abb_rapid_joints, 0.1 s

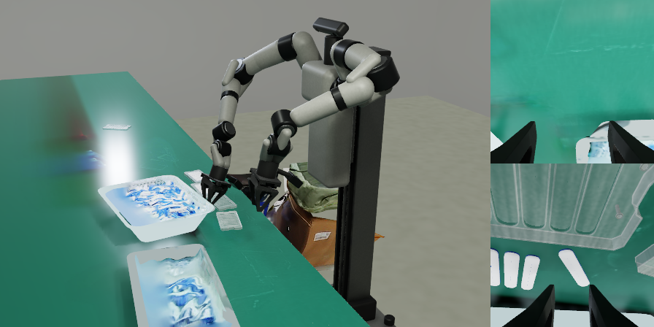R joints -59 38 -89 -99 -79 -19 -40, 411 -47 29, 39 13 -91, -31 95 0, 22. L joints -70 78 -80 -112 -73 -44 -26, 357 294 160, 26 -1 -97, 7 100 1, 47. Camera 885 1717 839, -31 -89 -34, -95 33 0
T_ROB_R: MoveAbsJ [-58.6,38.1,-88.9,-98.8,-79.4,-18.5,-39.9], vmax, fine, tool0;
T_ROB_R: g_MoveTo 22.2;
T_ROB_L: MoveAbsJ [-70.2,78.3,-80.3,-111.7,-73.1,-43.8,-25.6], vmax, fine, tool0;
T_ROB_L: g_MoveTo 47.0;

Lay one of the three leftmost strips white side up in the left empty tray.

T_ROB_R: MoveAbsJ [-60.2,36.7,-88.4,-96.0,-81.5,-23.8,-34.9], vmax, fine, tool0;
T_ROB_R: g_MoveTo 22.8;
T_ROB_L: MoveAbsJ [-70.2,78.6,-80.3,-111.6,-73.1,-43.8,-25.5], vmax, fine, tool0;
T_ROB_L: g_MoveTo 47.8;
